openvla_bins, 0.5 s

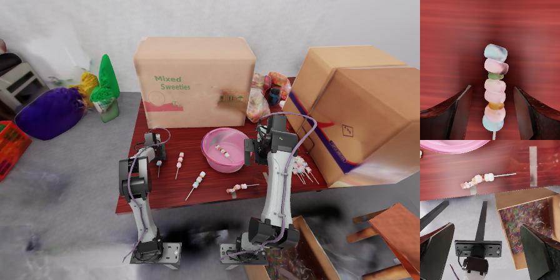R 199 96 698, -3 23 97, 100 3 3, 87. L -321 113 1043, -12 9 99, 99 -11 13, 54. Camera 889, 2 -65 -76

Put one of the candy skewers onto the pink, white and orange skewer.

128 128 128 128 128 128 255 129 129 127 126 129 129 32
